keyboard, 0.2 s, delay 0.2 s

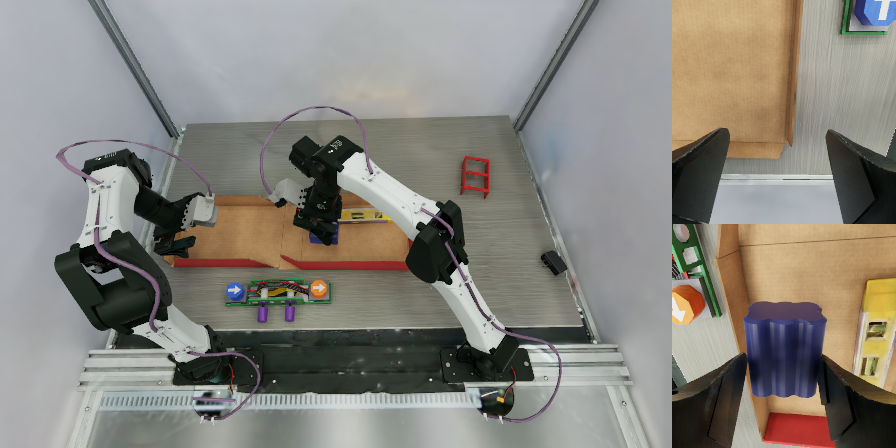R -36 740 414, -30 95 -10, 8 13 99, 55. L -357 718 379, 41 91 0, 2 -1 -100, 80. Camera 853, -1 87 50, 100 2 0

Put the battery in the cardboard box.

R> a4 x41
